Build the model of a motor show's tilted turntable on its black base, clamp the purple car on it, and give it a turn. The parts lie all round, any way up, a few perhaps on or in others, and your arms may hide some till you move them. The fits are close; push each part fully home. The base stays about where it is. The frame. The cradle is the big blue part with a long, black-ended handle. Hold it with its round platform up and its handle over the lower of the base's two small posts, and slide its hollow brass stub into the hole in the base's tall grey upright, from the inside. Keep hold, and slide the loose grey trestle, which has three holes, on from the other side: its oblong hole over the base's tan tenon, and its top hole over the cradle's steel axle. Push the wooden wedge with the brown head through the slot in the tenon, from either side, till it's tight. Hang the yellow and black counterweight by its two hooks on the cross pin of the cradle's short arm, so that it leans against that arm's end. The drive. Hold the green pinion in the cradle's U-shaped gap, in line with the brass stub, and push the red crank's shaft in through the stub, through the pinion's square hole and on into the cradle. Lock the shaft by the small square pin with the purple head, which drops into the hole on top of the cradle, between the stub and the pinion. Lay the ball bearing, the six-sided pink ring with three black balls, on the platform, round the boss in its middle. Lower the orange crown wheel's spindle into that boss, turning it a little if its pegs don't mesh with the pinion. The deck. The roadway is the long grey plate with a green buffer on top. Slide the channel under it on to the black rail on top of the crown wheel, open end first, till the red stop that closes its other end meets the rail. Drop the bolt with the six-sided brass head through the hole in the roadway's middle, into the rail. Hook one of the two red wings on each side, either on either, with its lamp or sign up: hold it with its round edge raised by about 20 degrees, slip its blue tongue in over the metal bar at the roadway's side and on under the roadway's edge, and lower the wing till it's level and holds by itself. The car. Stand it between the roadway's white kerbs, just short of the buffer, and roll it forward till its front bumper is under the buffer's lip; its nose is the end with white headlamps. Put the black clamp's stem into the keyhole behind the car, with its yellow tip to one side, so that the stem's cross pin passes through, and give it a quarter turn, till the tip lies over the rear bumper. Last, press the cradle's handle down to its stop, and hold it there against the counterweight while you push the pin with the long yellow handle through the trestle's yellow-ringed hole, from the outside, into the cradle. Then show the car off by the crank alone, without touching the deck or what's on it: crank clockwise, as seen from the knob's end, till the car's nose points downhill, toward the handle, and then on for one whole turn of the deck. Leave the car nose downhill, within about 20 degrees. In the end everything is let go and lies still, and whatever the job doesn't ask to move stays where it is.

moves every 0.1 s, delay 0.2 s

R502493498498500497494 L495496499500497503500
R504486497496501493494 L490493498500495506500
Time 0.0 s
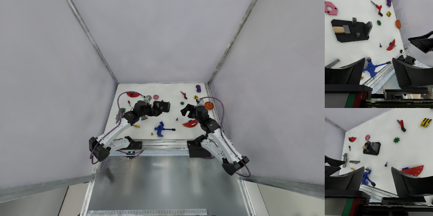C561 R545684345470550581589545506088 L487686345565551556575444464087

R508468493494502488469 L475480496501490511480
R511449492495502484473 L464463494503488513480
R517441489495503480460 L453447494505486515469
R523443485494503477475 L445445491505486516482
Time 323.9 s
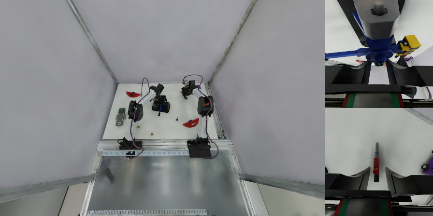C561 R559734424474578557591500541049 L504721385527596507519487597043

R495505510
R495503510
R494502511
R495501510
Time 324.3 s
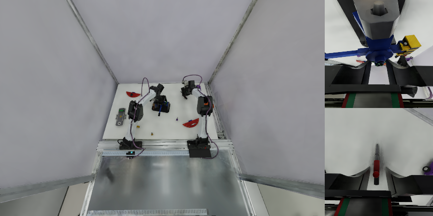C561 R558735426474578557591500541049 L504721385527596507519487597043

R495501509
R495501508501502501486
R495501508501502501486
R495501507500502501490
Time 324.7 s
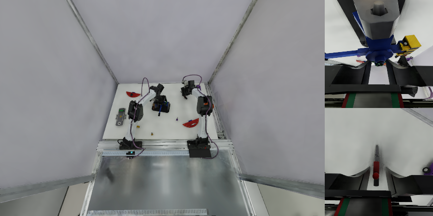C561 R558735426474578557591500541047 L504721385527596507519487597043

R496501506
R497500503
hold
R501500499499500500466
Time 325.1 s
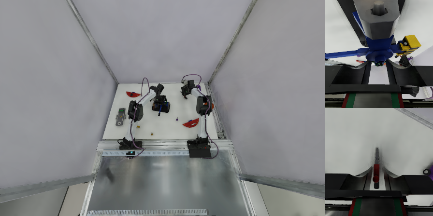C561 R557736428474577558592500540035 L504721385527596507519487597043

R501501498499500500466
R501501498499500499479
R501501498499500500484
R501501498499500500484
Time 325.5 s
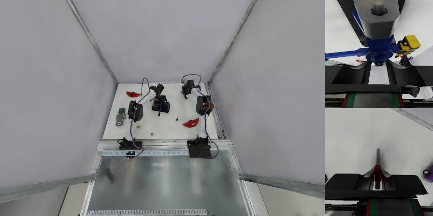C561 R557735429475577559592500540018 L504721385527596507519487597043

R501501498499500500484
R501501498
R501501498
R501501498
R501501498
R501501498
R500501498
R500501498
R500501498
R500501498
R500501498
R500501498
R500501498
R500501498
R500490499
R500479500
R499470497502496500490
R497461497506491500490
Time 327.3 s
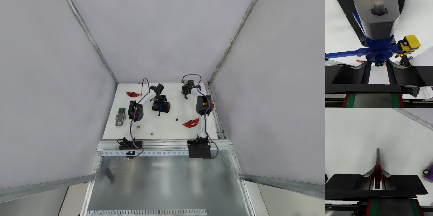C561 R557735428475578557592500540018 L504721385527596507519487597043

R493458490511484500490
R487452482515478501490
R484450474519474501490
R481450475522472502490
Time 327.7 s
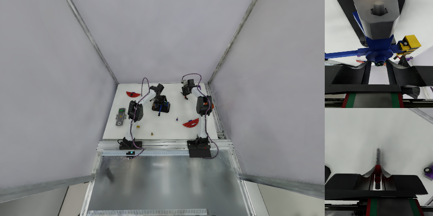C561 R556733423472581552589502545018 L504721385527596507519487597043

R479453477525471502490
R477457478527471502490
R476460476528471502490
R475462475528471502490
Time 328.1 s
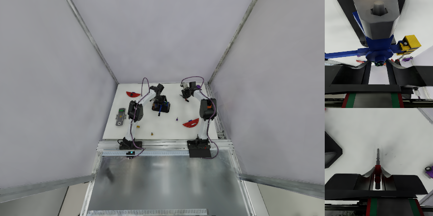C561 R553727410459577550577499564018 L504721385527596507519487597043

R475462475529471503490
R473462475530471503490
R471465474530471503490
R469467473530471503490
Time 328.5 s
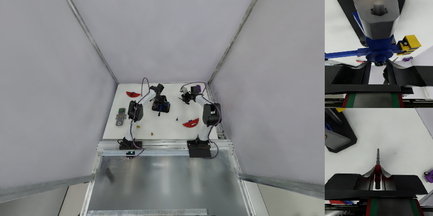C561 R549723397447570549561490579018 L504721385527596507519487597043

R469470474531472504490
R471473476530474504490
R476475486526479504490
R478476491525480504490
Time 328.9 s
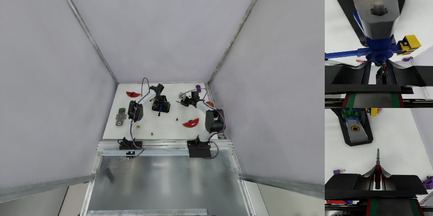C561 R543720385435561546542478588018 L504721385527596507519487597043

R479478494525482504490
R480481492523482504490
R482482494520486504490
R482481500519487504490
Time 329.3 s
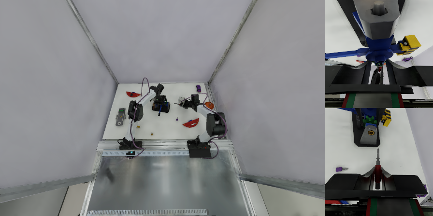C561 R539719379428554543529467590018 L504721385527596507519487597043

R483483503518489504490
R484485503517489504490
R484487503514491504490
R484490503512493504490
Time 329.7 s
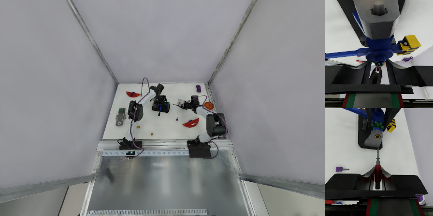C561 R537719378424551541522460589018 L504721385527596507519487597043

R483493503510494503490
R485495503509495503490
R489495503507496503490
R493495503507497503490
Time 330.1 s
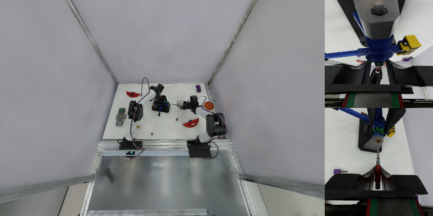C561 R534718378422548541519455587018 L504721385527596507519487597043

R495494503507497503490
R495494502506497503490
R495495502506497503490
R495494502505497502490
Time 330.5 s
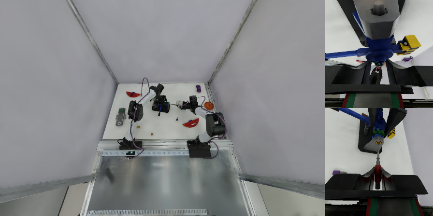C561 R533718378422547541518454587018 L504721385527596507519487597043

R495494503505498502490
R496494503504498501490
R497496502503499501490
R498498500
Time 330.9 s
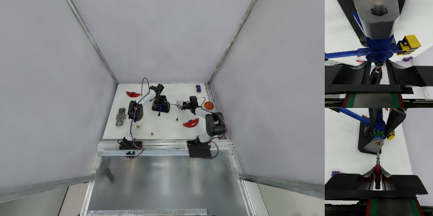C561 R532718378420544541518452586018 L504721385527596507519487597043

hold
hold
hold
hold
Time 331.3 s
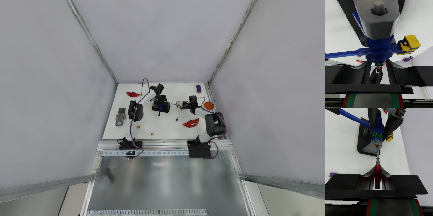C561 R531717379420543541517450585018 L504721385527596507519487597043

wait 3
R499503500 L501499500
R496504501500499500490
R496504501
R495504503
R494502504
R495500504
R498499504
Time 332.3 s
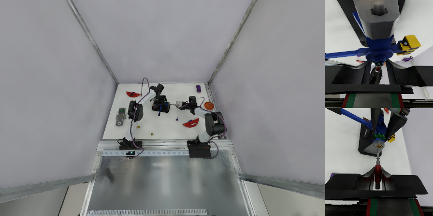C561 R530718378419543540516451586018 L504721385527596507519487597043

R501499505
R502499505
R502499505
R502499505
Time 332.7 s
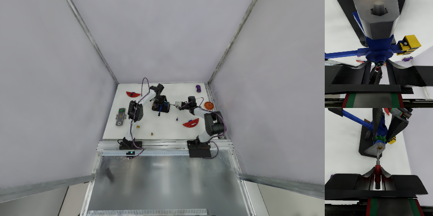C561 R528718378418543539515450585018 L504721385527596507519487597043

R502500504
R502500504
R502499503
R502499503
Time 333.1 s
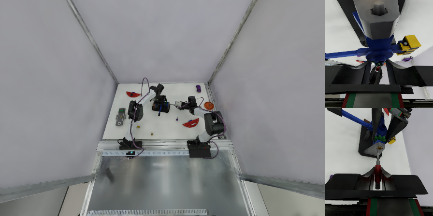C561 R528719378419543539515450585018 L504721385527596507519487597043

R501499502
R501499502
hold
hold
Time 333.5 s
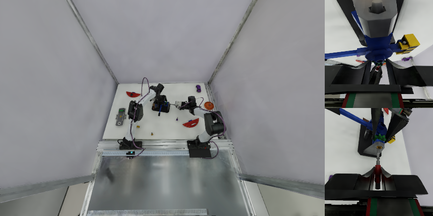C561 R529719379419543540516450585018 L504720385528596508519487597043

hold
R499498501
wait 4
R500498502
R500498503
R500498503
R500498502
hold
hold
hold
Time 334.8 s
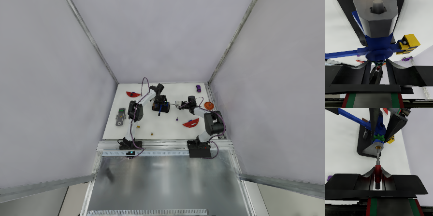C561 R529718380419543540516450585018 L504720385527596507519487597043

hold
hold
hold
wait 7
R498499500
